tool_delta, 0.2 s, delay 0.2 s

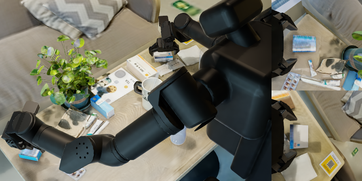R 139 1137 1366, -3 94 34, 100 0 10, 107. L -406 1113 780, -3 96 29, 97 9 -21, 100. Camera 1164, 0 71 70, 100 0 0

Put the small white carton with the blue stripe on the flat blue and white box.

R501501505500500500500 L504498508501499501499
